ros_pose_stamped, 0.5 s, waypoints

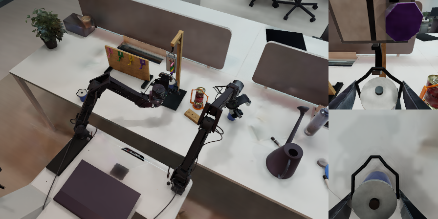R 527 -378 51, 22 -20 -95, -66 -75 1, 65. L 451 -7 198, 99 9 -9, 9 -100 -3, 65. Camera -399 -448 1189, 53 30 -80, 49 -87 0
right_pose: {position: {x: 0.5268, y: -0.3784, z: 0.0513}, orientation: {x: 0.925, y: -0.349, z: 0.140, w: 0.056}}
right_gripper: {position: 0.0649}
left_pose: {position: {x: 0.4510, y: -0.0071, z: 0.1976}, orientation: {x: -0.738, y: -0.025, z: -0.673, w: 0.041}}
left_gripper: {position: 0.0651}

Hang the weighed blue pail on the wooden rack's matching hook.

right_pose: {position: {x: 0.4763, y: -0.3634, z: 0.0750}, orientation: {x: 0.933, y: -0.322, z: 0.154, w: 0.055}}
right_gripper: {position: 0.0244}
left_pose: {position: {x: 0.4495, y: -0.0071, z: 0.2225}, orientation: {x: -0.735, y: -0.029, z: -0.676, w: 0.037}}
left_gripper: {position: 0.0236}
